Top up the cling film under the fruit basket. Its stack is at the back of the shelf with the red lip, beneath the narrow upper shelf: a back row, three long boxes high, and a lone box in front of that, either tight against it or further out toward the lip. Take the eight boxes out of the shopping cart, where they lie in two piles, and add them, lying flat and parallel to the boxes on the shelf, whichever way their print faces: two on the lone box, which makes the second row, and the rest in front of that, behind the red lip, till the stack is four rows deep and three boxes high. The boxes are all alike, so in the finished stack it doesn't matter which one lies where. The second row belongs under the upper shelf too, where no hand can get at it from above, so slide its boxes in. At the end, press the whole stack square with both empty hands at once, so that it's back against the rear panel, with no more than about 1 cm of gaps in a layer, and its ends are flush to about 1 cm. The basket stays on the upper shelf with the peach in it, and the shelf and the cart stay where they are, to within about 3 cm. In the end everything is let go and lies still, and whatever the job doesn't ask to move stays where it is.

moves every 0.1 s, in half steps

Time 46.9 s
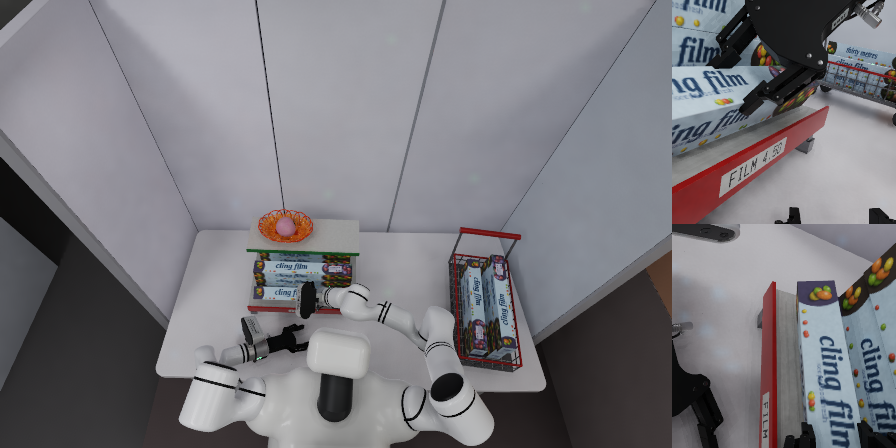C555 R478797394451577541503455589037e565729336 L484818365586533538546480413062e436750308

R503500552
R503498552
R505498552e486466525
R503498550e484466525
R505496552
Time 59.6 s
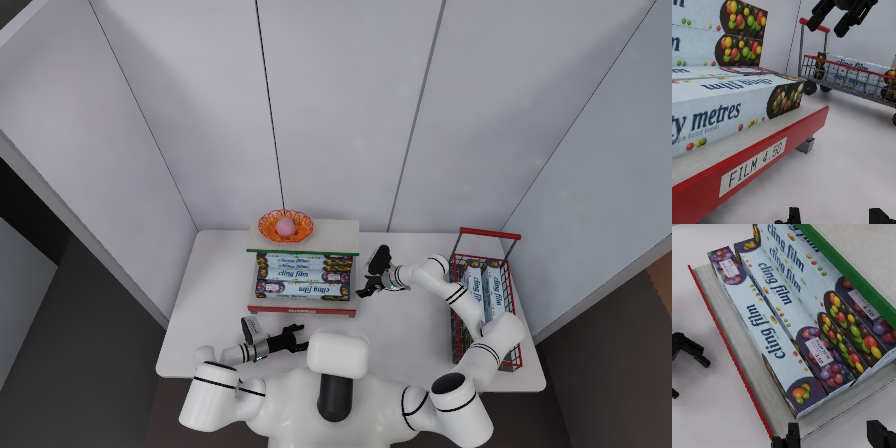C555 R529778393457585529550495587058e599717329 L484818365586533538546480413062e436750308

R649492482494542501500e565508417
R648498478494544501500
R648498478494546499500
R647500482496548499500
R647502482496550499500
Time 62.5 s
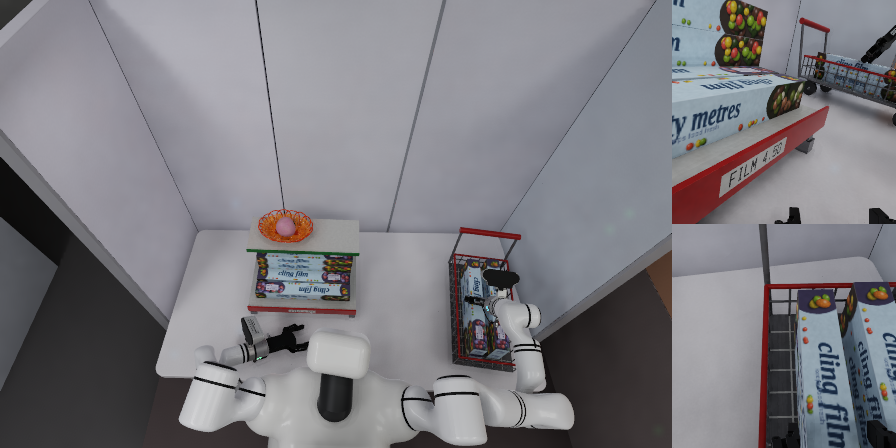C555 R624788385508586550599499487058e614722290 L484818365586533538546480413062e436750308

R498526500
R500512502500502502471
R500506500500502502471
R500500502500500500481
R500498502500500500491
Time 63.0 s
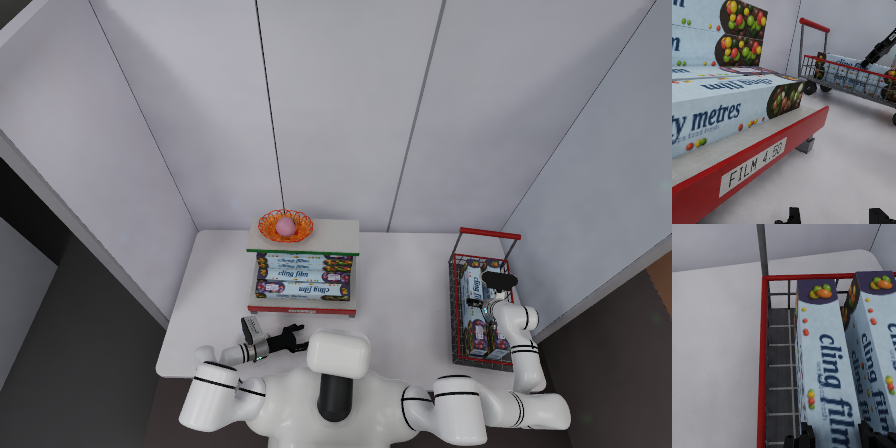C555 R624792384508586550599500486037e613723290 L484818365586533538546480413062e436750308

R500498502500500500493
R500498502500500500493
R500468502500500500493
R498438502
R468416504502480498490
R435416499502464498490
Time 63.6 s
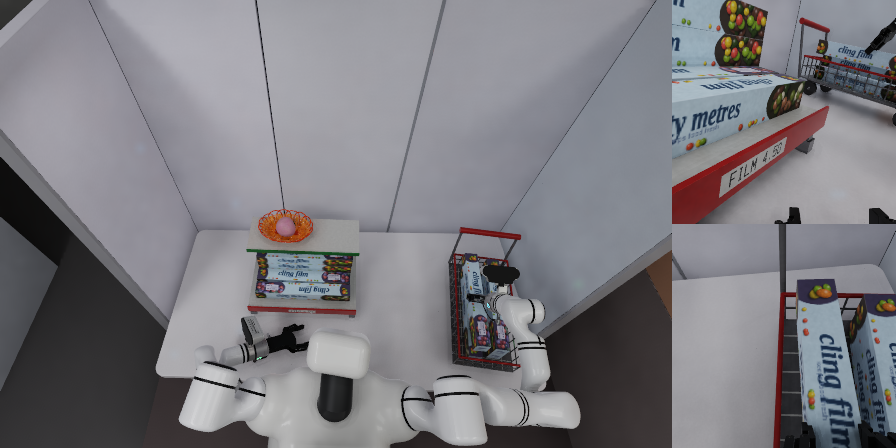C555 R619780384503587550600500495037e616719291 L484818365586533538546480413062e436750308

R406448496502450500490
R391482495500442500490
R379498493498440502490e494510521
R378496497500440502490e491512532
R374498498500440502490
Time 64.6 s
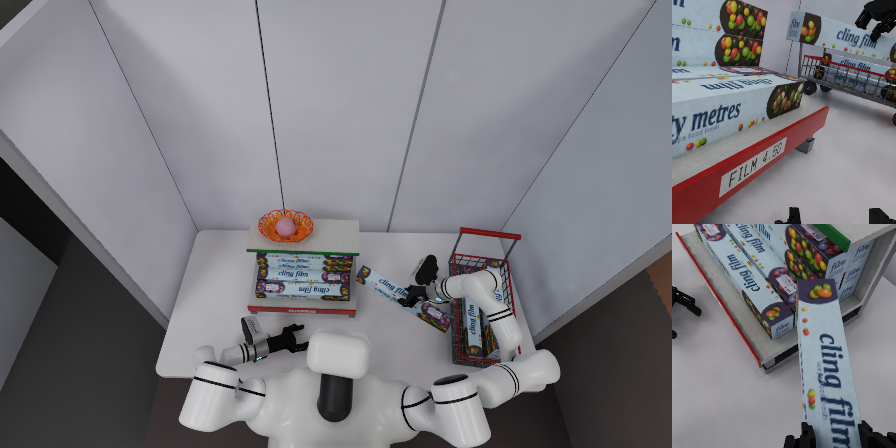C555 R560776382459587529556498583036e612718311 L484818365586533538546480413062e436750308

R357494517504456499490e437514590
R357496519506460499490e426512588
R356496522506466501490
R359496527506472501490
R358494533508476501490
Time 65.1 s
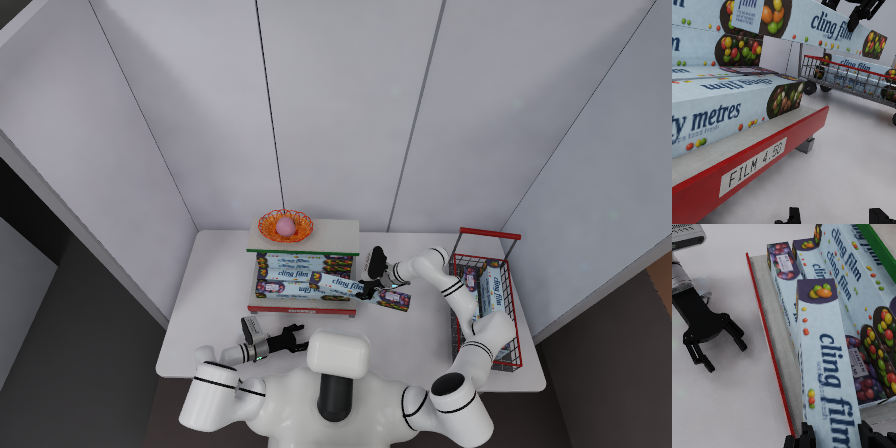C555 R522776388452586517524494597036e592718333 L484818365586533538546480413062e436750308

R357494531508480499490
R359494531508480499490
R359496531508480501490
R361498531508482501490
R363500526508482499490
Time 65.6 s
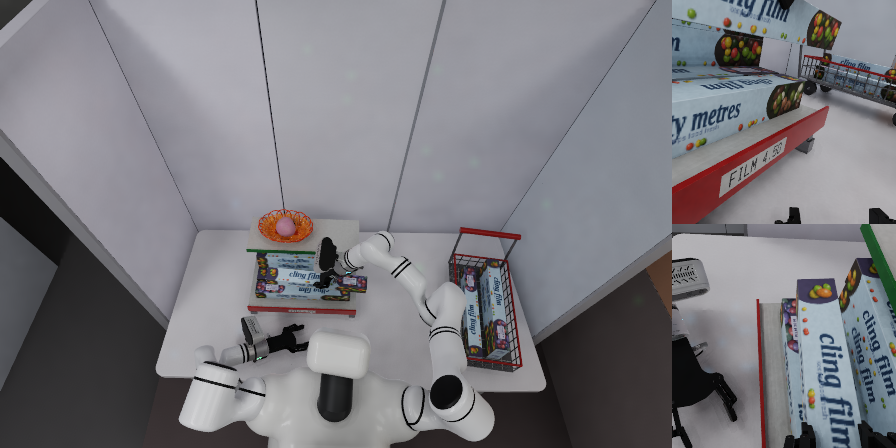C555 R488776398451586515508487599036e566713346 L484818365586533538546480413062e436750308

R407522514504486499490
R447542501502492502490
R484534499
R491508497
R496498501
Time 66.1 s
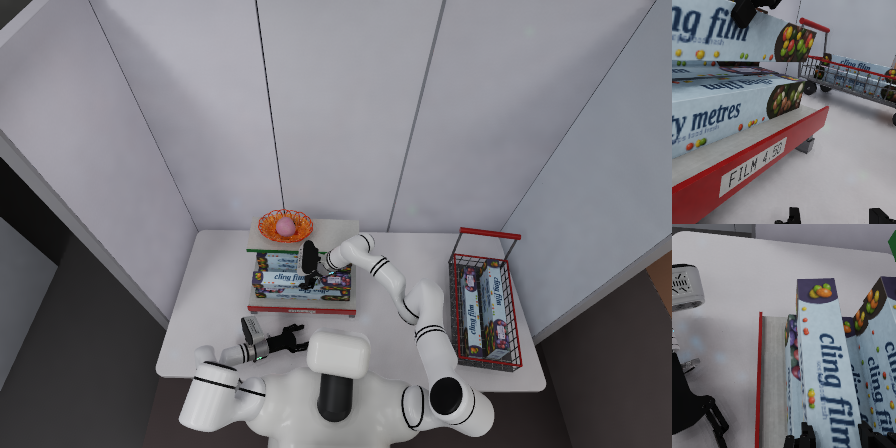C555 R479782399450586514503485599036e554711347 L484818365586533538546480413062e436750308

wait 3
R500512510
R501524518
R500528514
R495524505
R496514501498502500517
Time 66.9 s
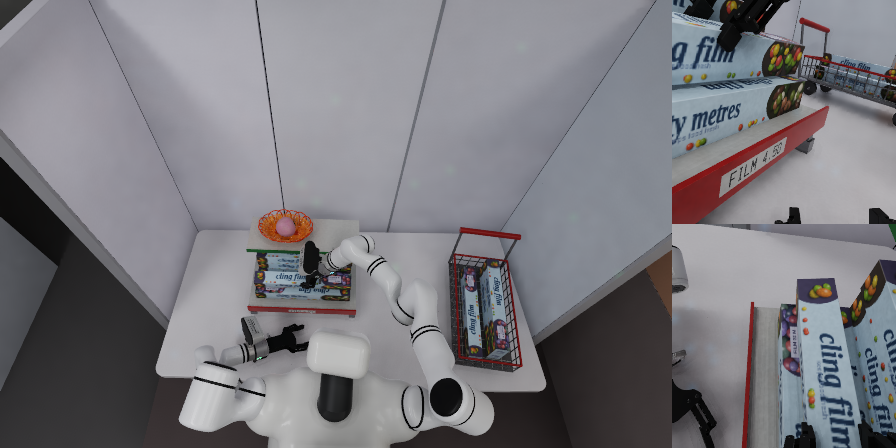C555 R479788402451586515503485599038e550711346 L484818365586533538546480413062e436750308

R496504499498502500517
R496498499500500502512
hold
R504504499
R506504501
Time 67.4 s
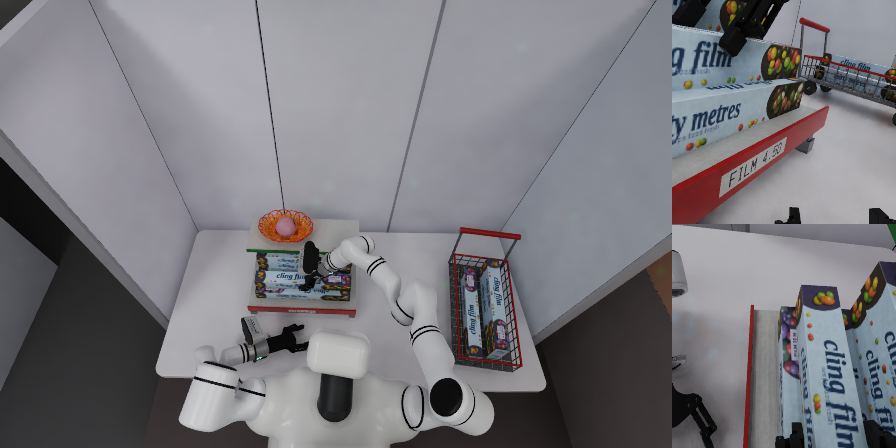C555 R479788402450585515504485599052e550711346 L484818365586533538546480413062e436750308

hold
hold
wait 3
R502468500
R502436500
R550438497498512500500
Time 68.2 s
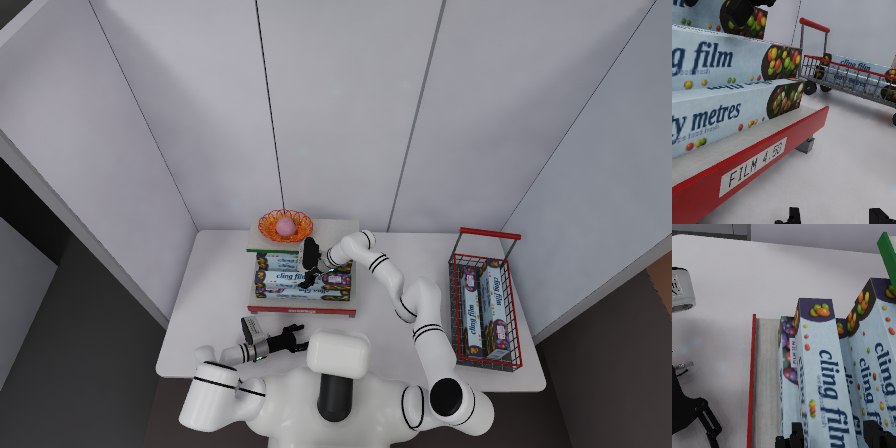C555 R480780401449585515506486599052e555710346 L484818365586533538546480413062e436750308

R600454490496524501500
R644484487496530499500
R650498486494532501500
R653506483494532501505
R649504484494534501505
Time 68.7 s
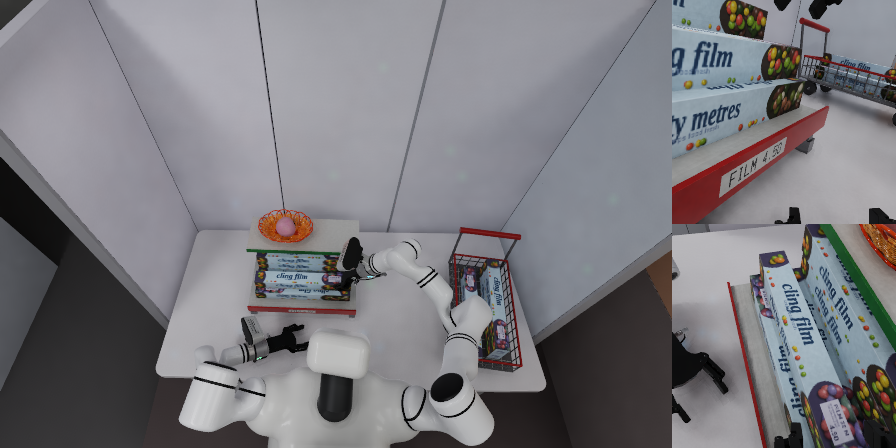C555 R513775396453585523532492594055e584718338 L484818365586533538546480413062e436750308

R649504482494534501505
R647504480494534501500
R647504480492536501500e570516425
R645502480494536501500e559514422
R645504480494540501500
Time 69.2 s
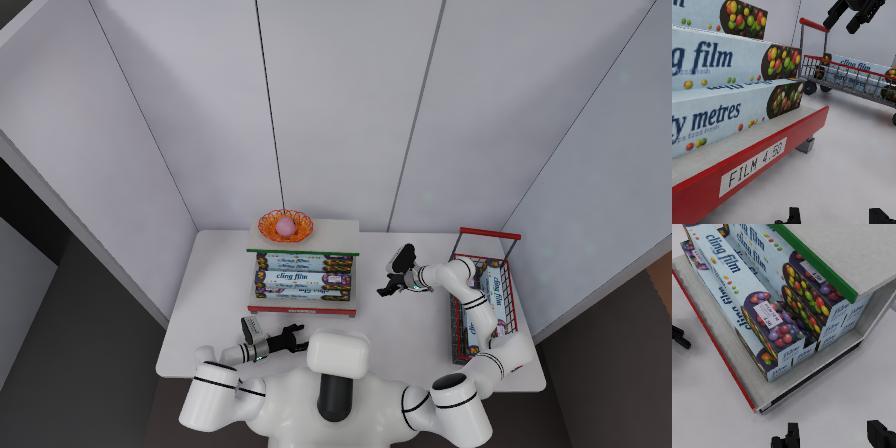C555 R549775392461586533560497580058e604721320 L484818365586533538546480413062e436750308

R645504480494542503500
R645502482496542501500
R644502485498544500500
R642500489500546500500
R644502487498548500500
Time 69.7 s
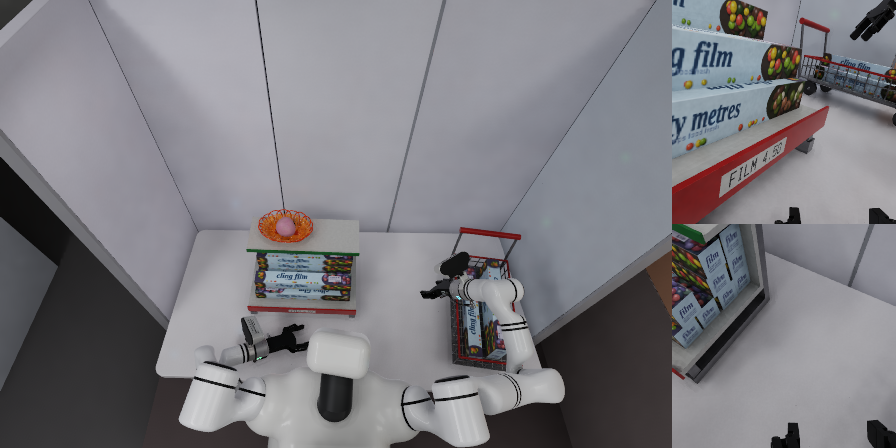C555 R586776388475586544587499550058e613720302 L484818365586533538546480413062e436750308

R646502488498548500500
R645502491500550500500e506502464
R643500491500550500500e502504475
R638504488500548500500
R638502490500548500500
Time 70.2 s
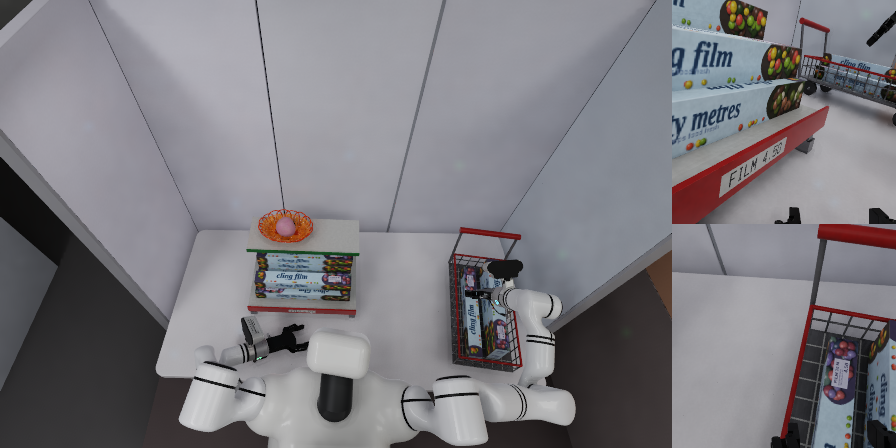C555 R619776386494586550599500512058e615719295 L484818365586533538546480413062e436750308

R639500492500548500500
R597512495500534500500
R553524501502518498500
R517518503502506500500
R502508502
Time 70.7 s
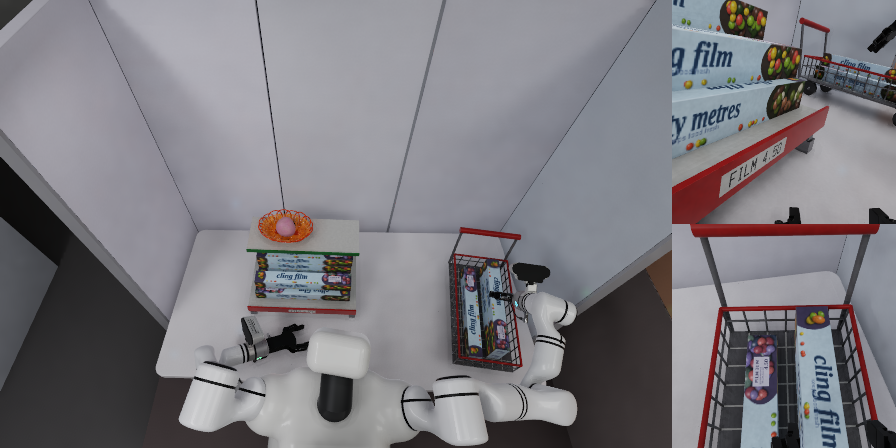C555 R641779384508586550599499486058e616719295 L484818365586533538546480413062e436750308

hold
hold
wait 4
R498518502
R500538502
R500550498
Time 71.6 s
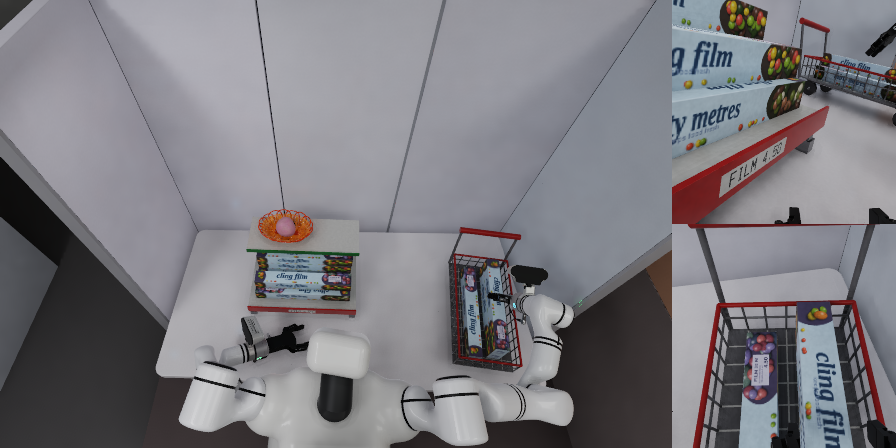C555 R641784385508586551599499486058e614721295 L484818365586533538546480413062e436750308

R500550498
R500540498
R500530498
R500514500498500500471
R500506500498500500471
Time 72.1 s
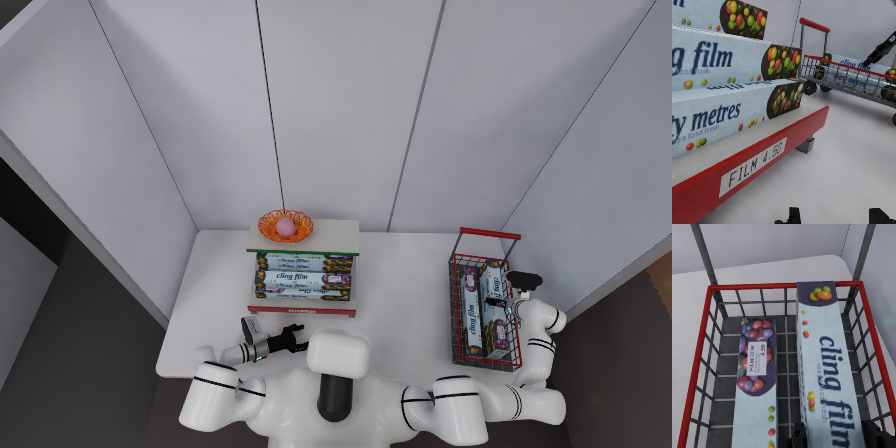C555 R641792385507586550599500486044e612724295 L484818365586533538546480413062e436750308

R500500500500500500481
R500500500500500500490
R500500500500500498492
R500500500500500498492
R502500500500500500492
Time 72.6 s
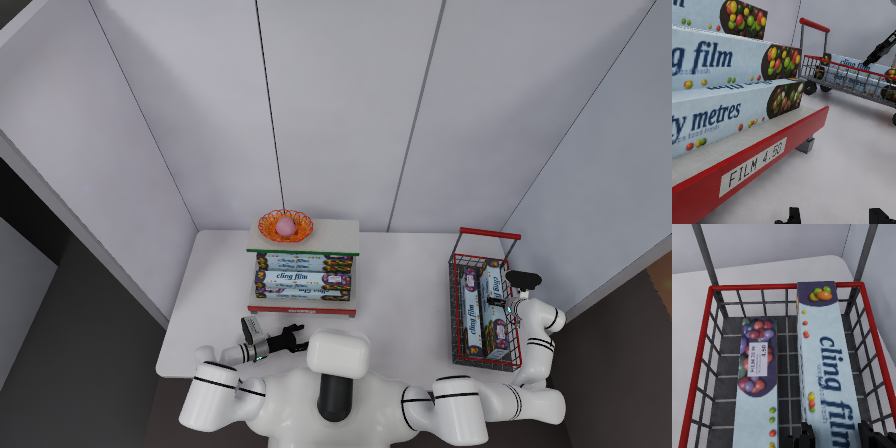C555 R641792385508586550599499486037e612724296 L484818365586533538546480413062e436750308

R502502498
hold
hold
hold
R500470500
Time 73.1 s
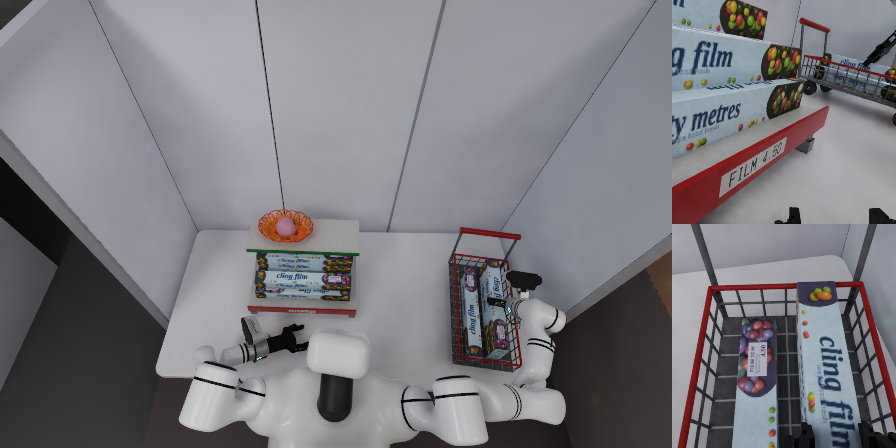C555 R641791385507586550599500486038e613723295 L484818365586533538546480413062e436750308

R500440500
R478410504502488498490
R452400502502478498490
R409436502502462500490
R382474501500448500490
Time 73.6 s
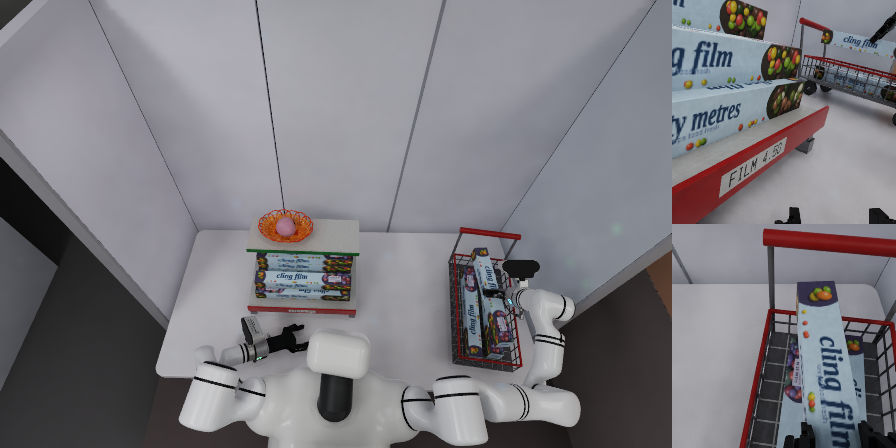C555 R627774385498586551600498507037e616718295 L484818365586533538546480413062e436750308

R363498496498444502490
R362496502500444502490
R358498503500444502490
R358496503500444502490e483518540
R356496503500444502490e478520549
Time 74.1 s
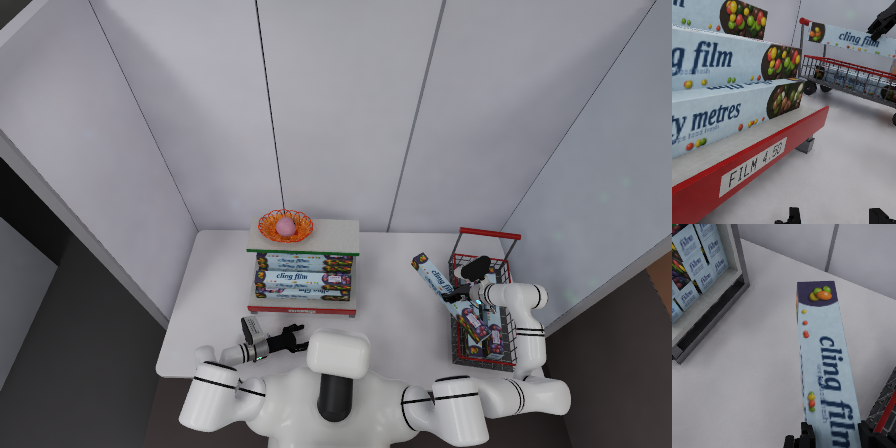C555 R592774384474587542583499555037e614720300 L484818365586533538546480413062e436750308

R354496504503446504490
R356496503504450501490
R359496505504454501490
R357496507504456501490
R357496507506460499490
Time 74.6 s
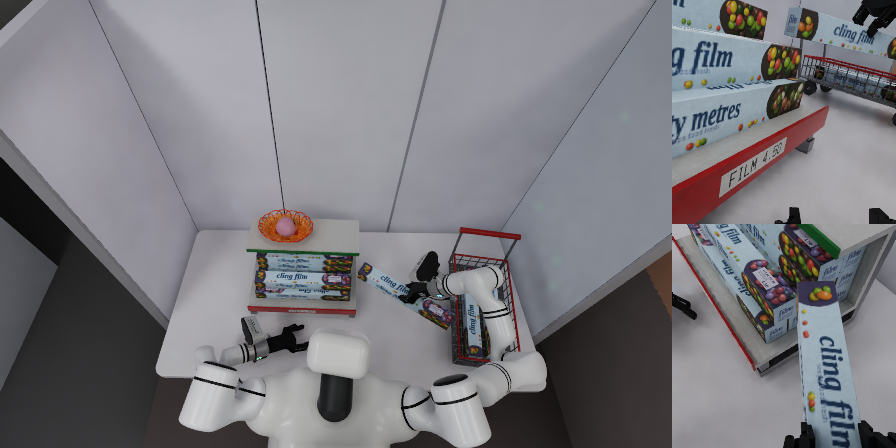C555 R557775384459586529553497585037e606723315 L484818365586533538546480413062e436750308

R357496505508464499490
R357496507508466501490
R357496507510470500490
R355498509510474498490
R355498507510474498490e412512554
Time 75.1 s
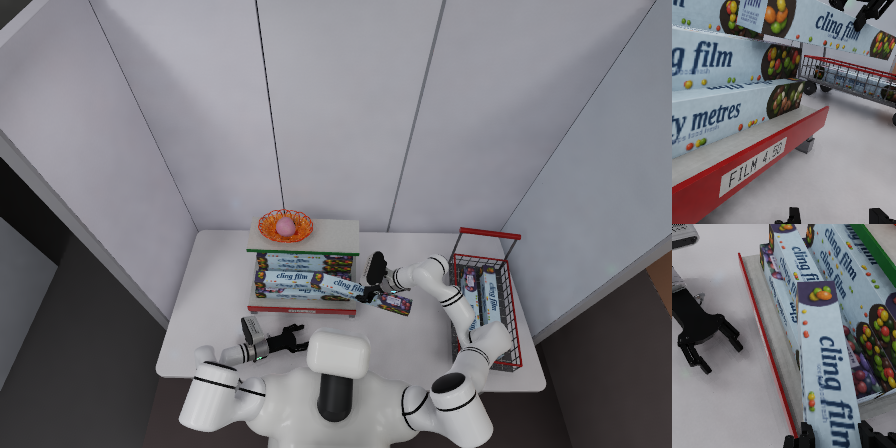C555 R522775386454586523529490595037e590725329 L484818365586533538546480413062e436750308

R355496507510476500490e407508549
R352500502510476500490
R352498504510476500490
R358498503510476500490
R360500502510476498490
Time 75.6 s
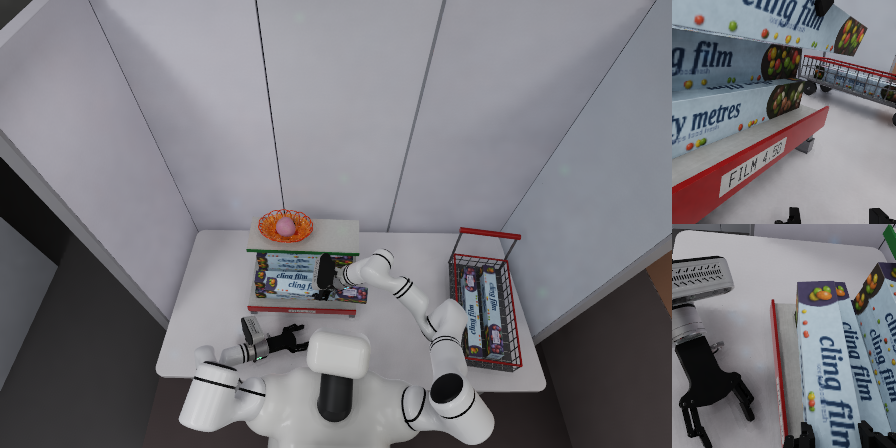C555 R491776388451585521511482598037e570724340 L484818365586533538546480413062e436750308

R407524500506484499490
R451542497504492501490
R487534498
R491508497e502496502
R496498501e505492505
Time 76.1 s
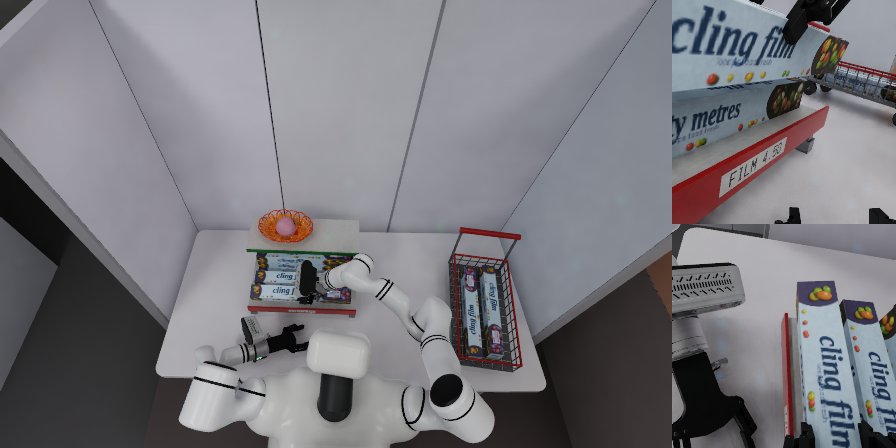C555 R478783387451585520504479598037e561724340 L484818365586533538546480413062e436750308

R499496504
R498496502
R496496501
R498496500
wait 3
R498518513
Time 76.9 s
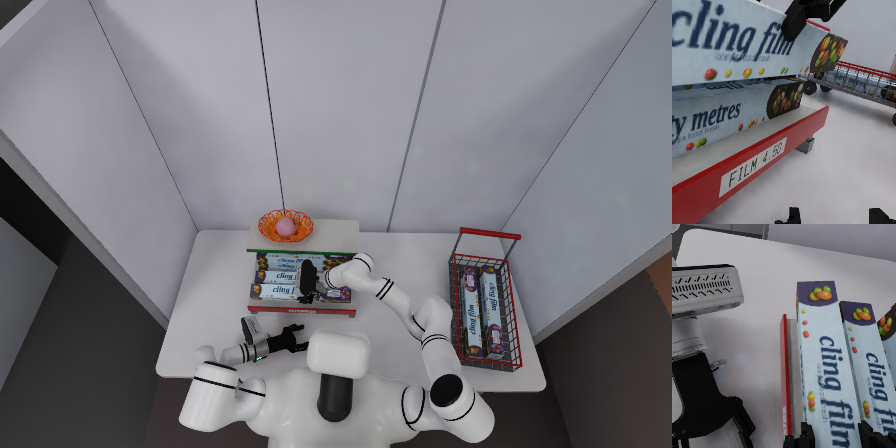C555 R478783388450584521504478598037e561723341 L484818365586533538546480413062e436750308

R498536523
R500528535
R495508541
R497502539486500500490e461444529
R499508527472500501490e423414534
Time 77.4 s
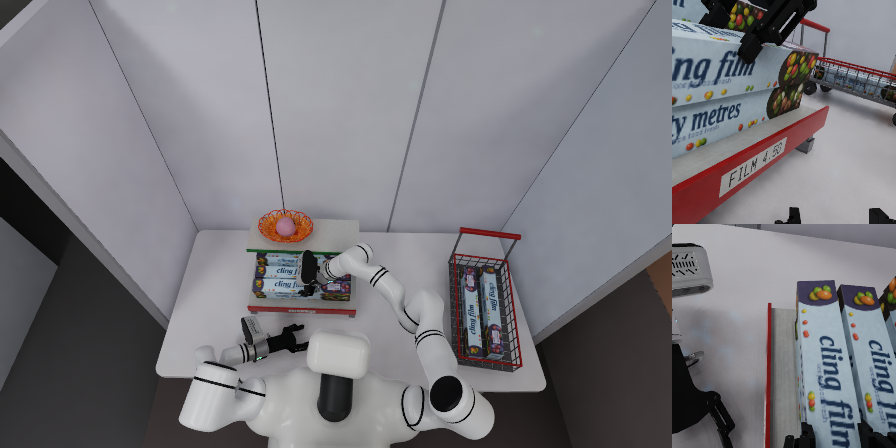C555 R478788397450586513503486599037e554717344 L484818365586533538546480413062e436750308

R497498519482502501514
R497496507496502501513
R496500499500500500509
hold
hold
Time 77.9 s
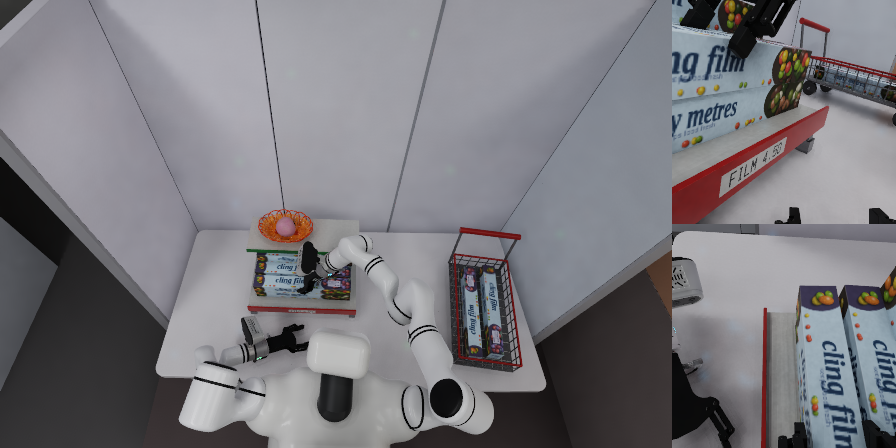C555 R478788398450586510504491600048e548710346 L484818365586533538546480413062e436750308

hold
hold
R504468499
R506434499
R559438498500514500500
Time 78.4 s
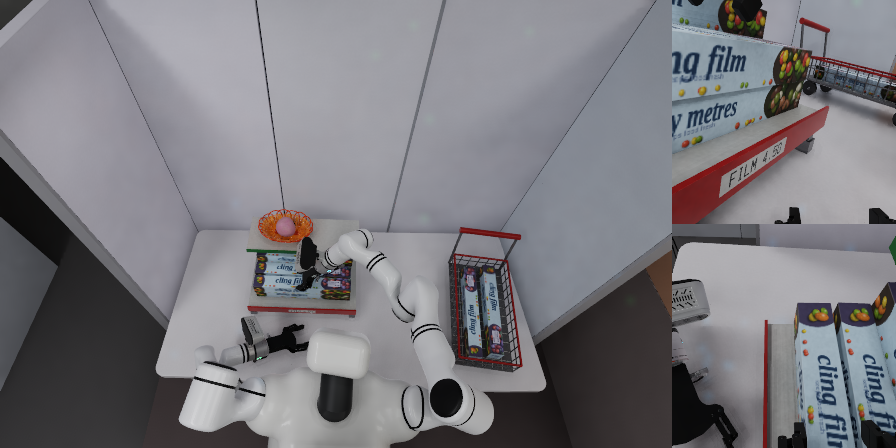C555 R477781398449586510504491600048e550709347 L484818365586533538546480413062e436750308

R614460490496528501500
R654492489496534499505
R661504490496536499505
R660510484494538499506
R660508484494540499500
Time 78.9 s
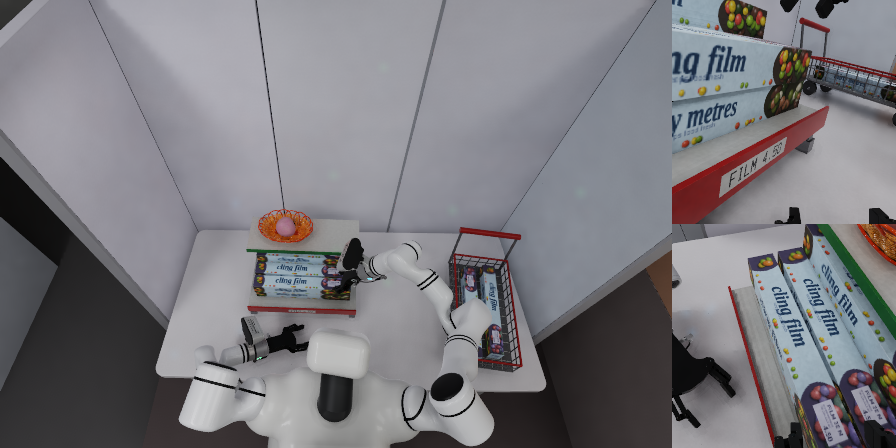C555 R512775394453585523536495593055e584719337 L484818365586533538546480413062e436750308

R657506482496540499500
R657506482496540499500
R657508482494542499500
R657508480494546499500e558518417
R655506479496548499505e546518415
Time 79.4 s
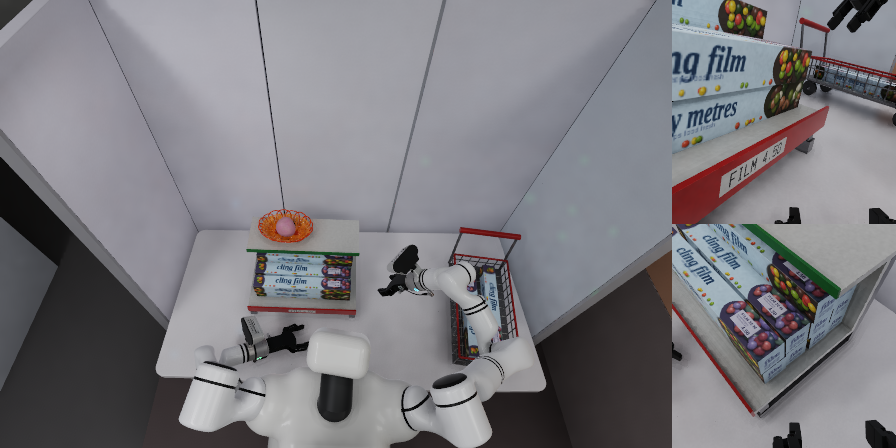C555 R551775391463585537569498572057e604723318 L484818365586533538546480413062e436750308

R652510475496548499505
R652508477496550499500
R653506479496554499500
R651504481498556498500
R651504479500556498500
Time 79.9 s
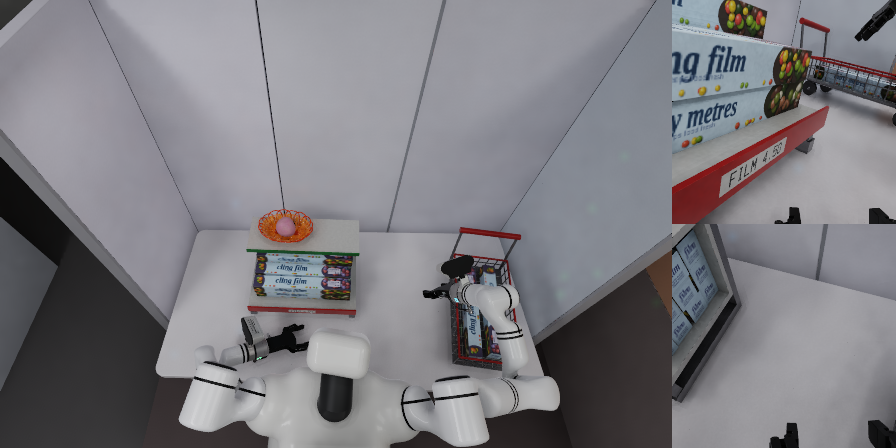C555 R589775387484586549595500532060e611724300 L484818365586533538546480413062e436750308

R651504479500554498500
R649506480498556500500e501506469
R633532481498550500500e488518478
R610564480496542501500
R562576485496526501500
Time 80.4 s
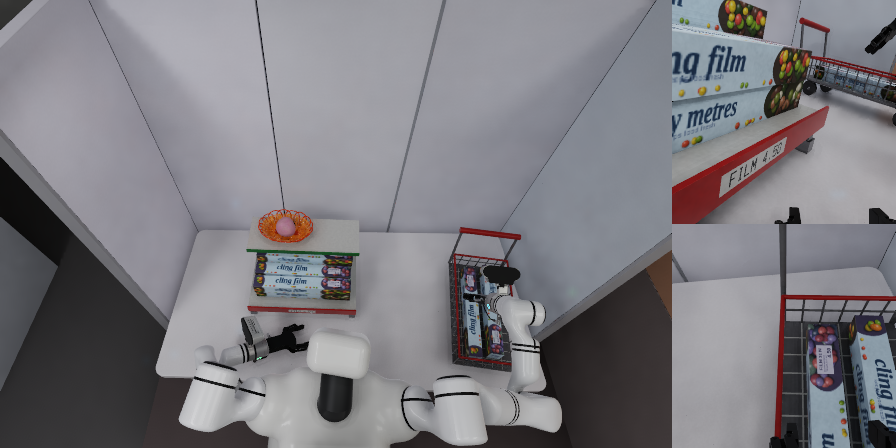C555 R622783384506586551599499489060e610727292 L484818365586533538546480413062e436750308

R521574492498510500500
R497548494
R499518494
hold
R499502496
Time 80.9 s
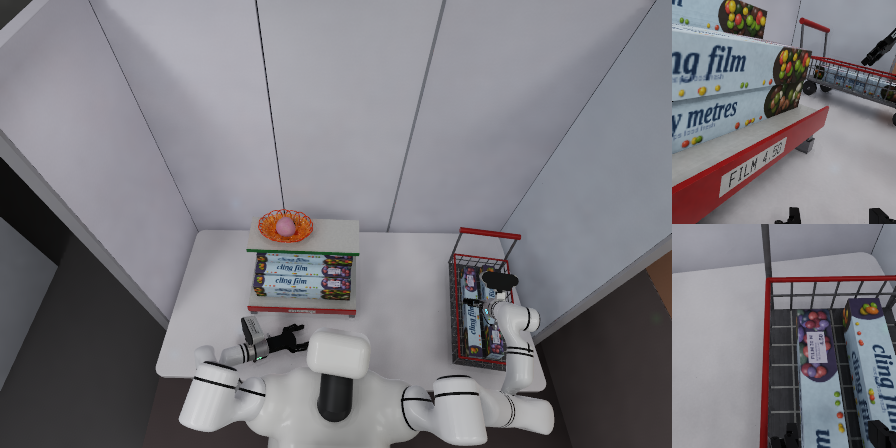C555 R623790383507586550599499487060e608730291 L484818365586533538546480413062e436750308

R501502496
R501502496
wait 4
R500520500
R498540500
R496550499500502500496
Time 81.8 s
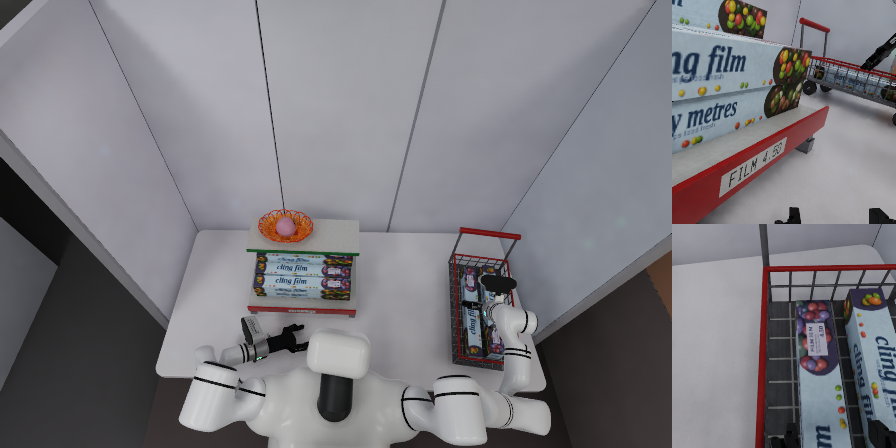C555 R624794383507586550599499487060e607731291 L484818365586533538546480413062e436750308

R498550500
R498538500
R498526498
R498512502500500500472
R498508500500500500472
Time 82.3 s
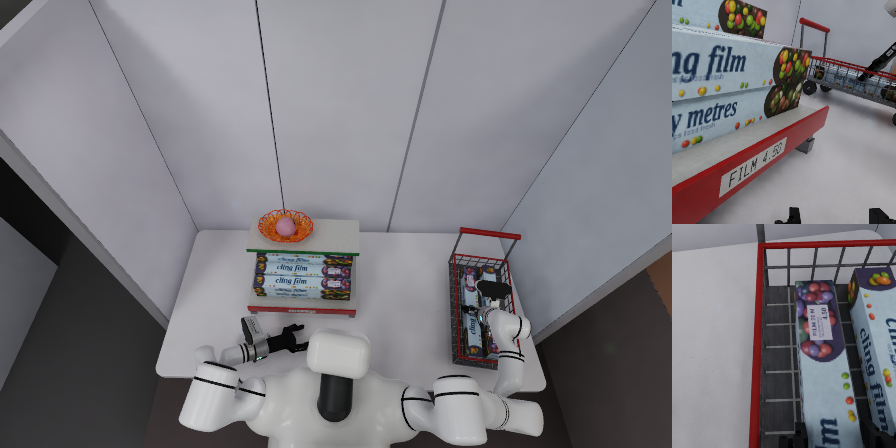C555 R624803383508586550599499486043e604734290 L484818365586533538546480413062e436750308

R498502502502498500483
R498500502500498500491
R498500500500500500492
R498500500500500500493
R498500500500500500493
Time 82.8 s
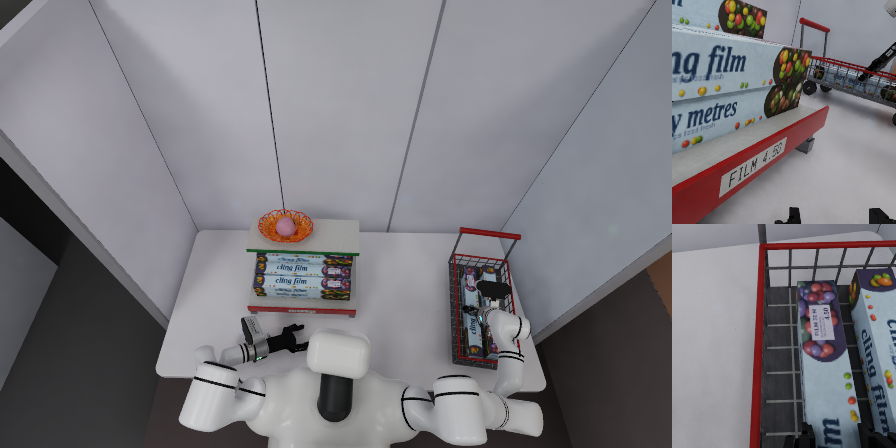C555 R624803383508586550599499486037e604734290 L484818365586533538546480413062e436750308

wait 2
R500468500
R498436500
R501396506502496498490
R494380503502494498490
R452394504502474498490
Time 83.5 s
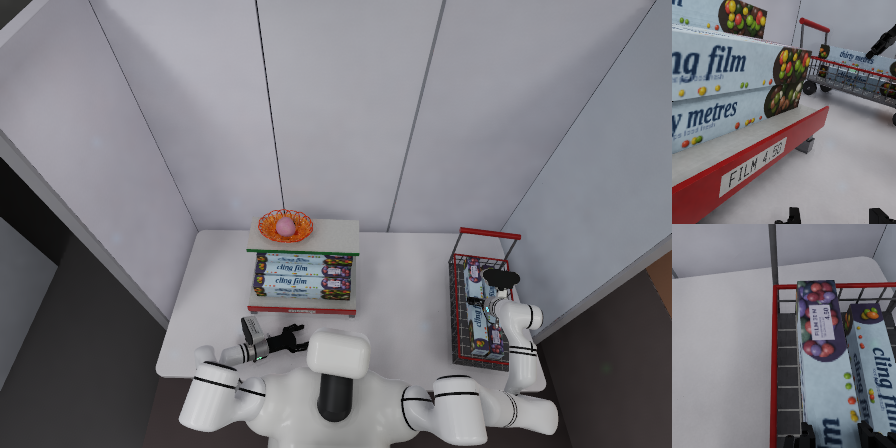C555 R622785383506586550599500488037e609728291 L484818365586533538546480413062e436750308

R409420500502454498490
R376448500500442500490
R370464501502438500490e499496531
R364472498500436502490e493502540
R360472500500438502490
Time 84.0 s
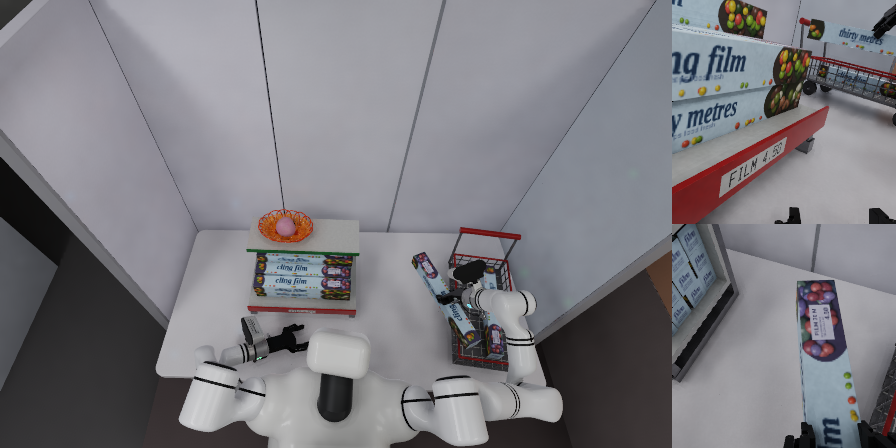C555 R588772381479587545590499544037e611724299 L484818365586533538546480413062e436750308

R356472503502438502490
R357472505502440502490
R357474509502444500490
R358476513504448499490
R357480517504452501490
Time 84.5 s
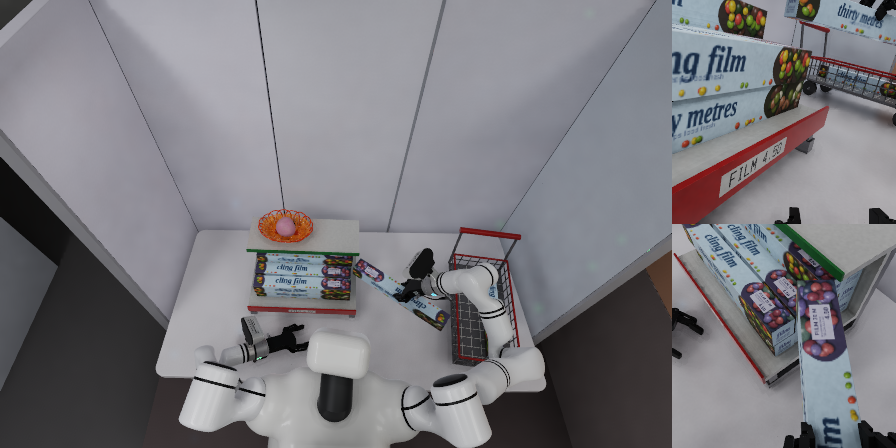C555 R555767382461587531560498580037e607722316 L484818365586533538546480413062e436750308

R356482522504456501490
R355484528506462501490
R355486532506464501490
R356490534506468499490
R354492536506472499490e392482568
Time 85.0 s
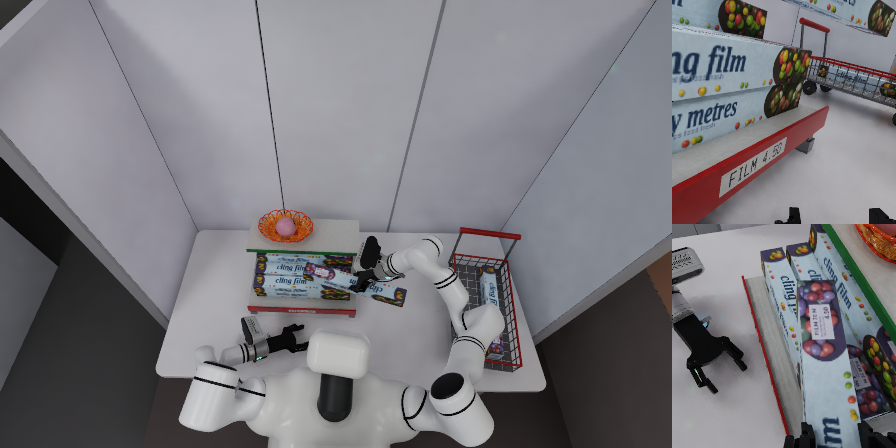C555 R517766390453587518528495596037e585716338 L484818365586533538546480413062e436750308

R352492536508474501490e386478557
R351494532506474501490
R355494532506474501490
R359494531506476501490
R404518517504484501490
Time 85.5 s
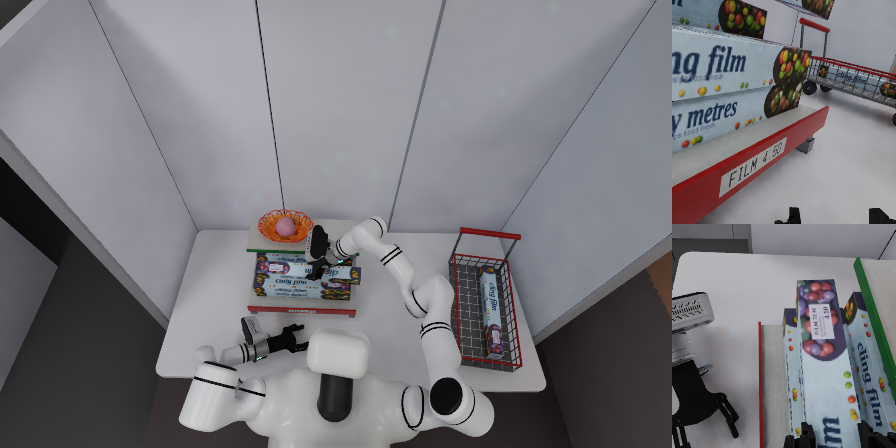C555 R483767399450586512506489599037e558707349 L484818365586533538546480413062e436750308

R444540506502492502490
R482532501
R492506499
R494496503
R496496503
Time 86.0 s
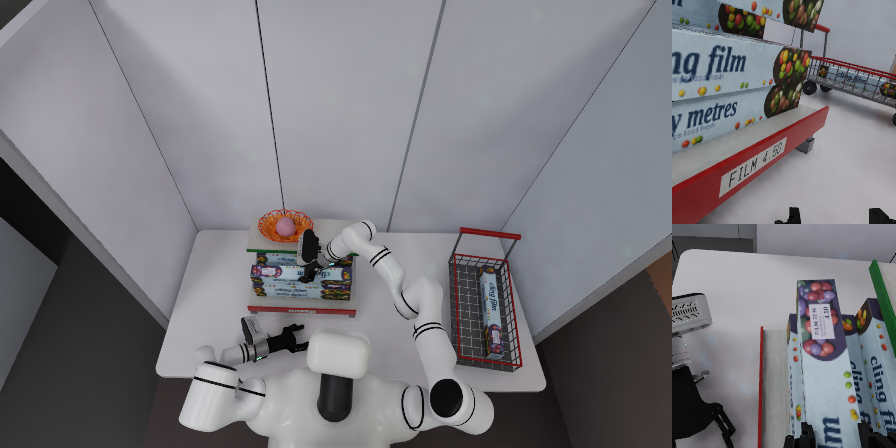C555 R479772399450586511504489599037e552707348 L484818365586533538546480413062e436750308

R496496501
R496496501
hold
hold
R502512510
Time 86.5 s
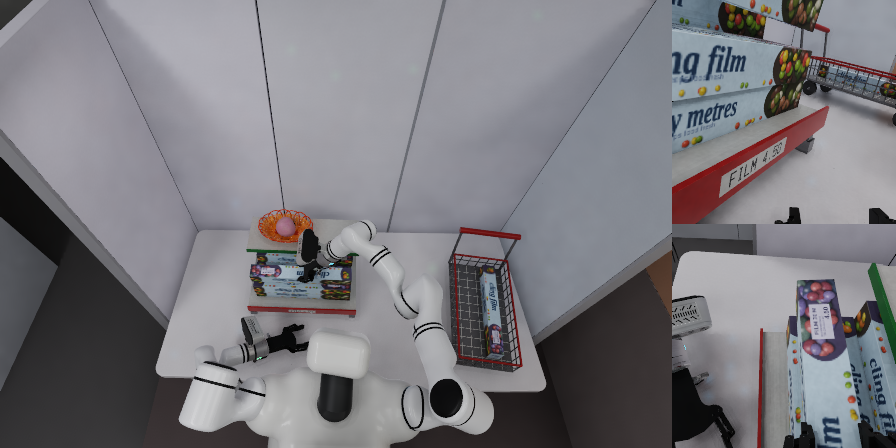C555 R479771399450586512504489599037e552707348 L484818365586533538546480413062e436750308

R503526520
R502530514
R497524507
R496514501500500500515
R498504498500500500515
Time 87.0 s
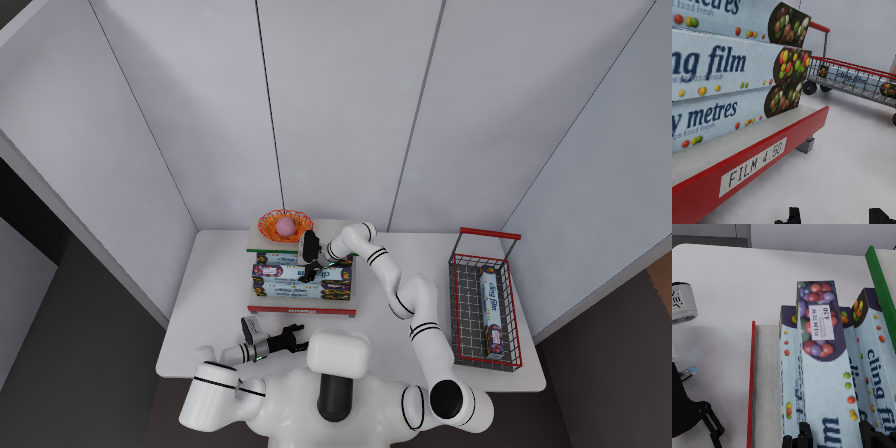C555 R479777402450586512504489599044e548706348 L484818365586533538546480413062e436750308

R500502500500500500511
R504506499
R502504500
hold
hold
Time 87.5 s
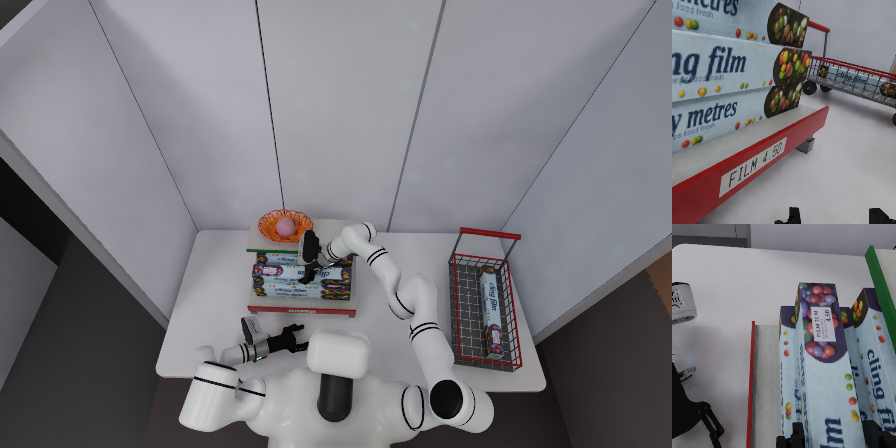C555 R479777402450586512504489599051e548706348 L484818365586533538546480413062e436750308

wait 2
R502470500
R502440500
R548436498500510500500
R594448489498520500500
R640486487496528499500
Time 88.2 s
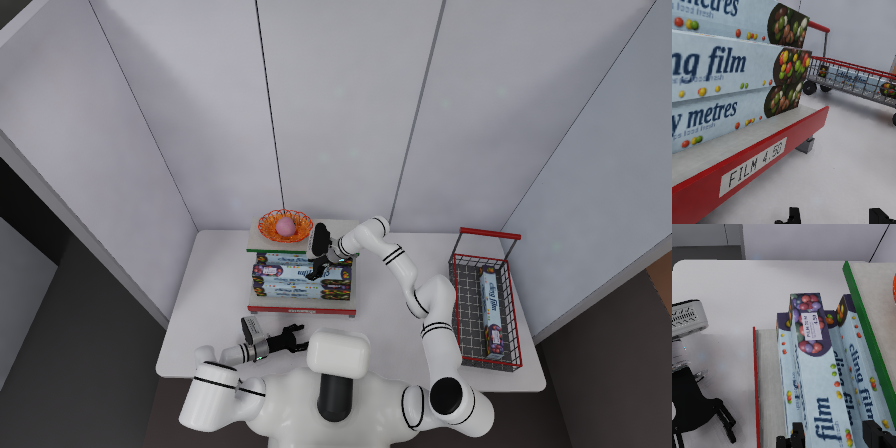C555 R486765400449585514511491599051e559707349 L484818365586533538546480413062e436750308

R648502486496532499500
R649508484496534499505
R646504484496532501505
R647506482494532499505
R646506478494534499500
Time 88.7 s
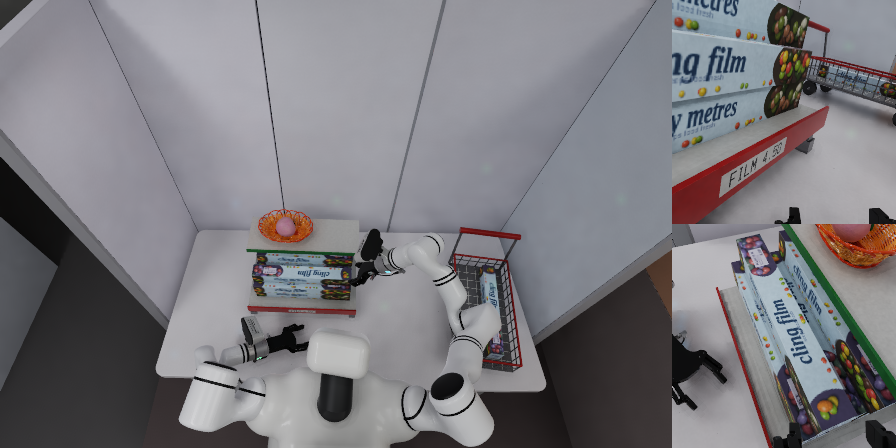C555 R524764395454585525541495591056e588718336 L484818365586533538546480413062e436750308

R644506478496534501500
R645510480496536501500
R645512480494538499500e554520429
R645512480496538499500e545516431
R643518481496540499500
